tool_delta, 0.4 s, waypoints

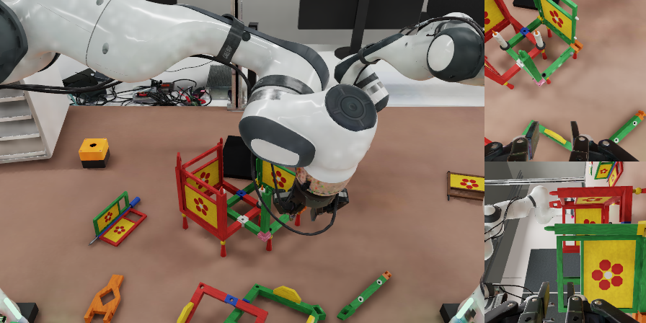R 145 621 927, -67 -2 -75, -1 100 -2, 21. L 124 570 607, -4 90 43, 100 2 6, 36. Camera 817, 0 59 81, 100 -1 0

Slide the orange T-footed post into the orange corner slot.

R499499500500500500499 L445546513494503526501
